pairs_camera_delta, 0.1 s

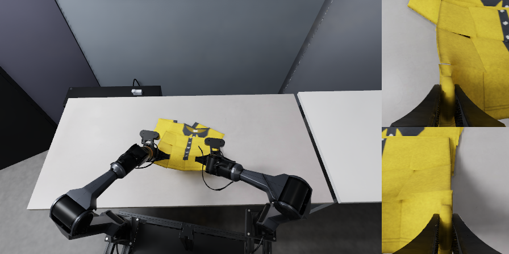R 106 143 942, 9 5 99, 99 11 -10, 12. L -160 117 952, 10 7 99, 99 13 -11, 12. Camera 1013, -1 -54 -84

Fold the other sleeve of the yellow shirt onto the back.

R: position x=+9 y=-29 z=-65 rotation rx=+1.0 ry=-3.0 rz=-3.0 grip=-12 | L: position x=+2 y=-14 z=-68 rotation rx=+1.5 ry=-3.5 rz=-4.2 grip=-12
